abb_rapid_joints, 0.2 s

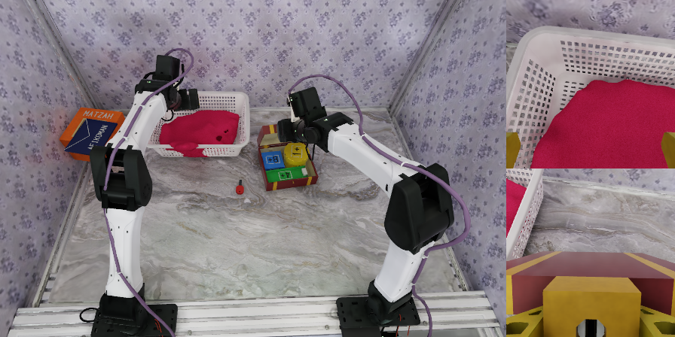R joints 26 106 89 -31 11 12, 469 -117 197, 68 11 -72, 15 -99 0, 46. L joints -10 134 129 -44 -9 -13, 606 241 180, 66 6 -75, 12 -99 2, 93. Camera -122 35 848, 57 -4 -82, -4 -100 2
T_ROB_R: MoveAbsJ [25.5,105.5,89.0,-30.7,11.1,11.5], vmax, fine, tool0;
T_ROB_R: g_MoveTo 46.4;
T_ROB_L: MoveAbsJ [-10.0,134.0,129.4,-44.3,-8.7,-12.7], vmax, fine, tool0;
T_ROB_L: g_MoveTo 92.8;

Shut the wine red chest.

T_ROB_R: MoveAbsJ [28.3,95.3,69.0,-12.6,15.3,13.4], vmax, fine, tool0;
T_ROB_R: g_MoveTo 44.3;
T_ROB_L: g_MoveTo 93.0;
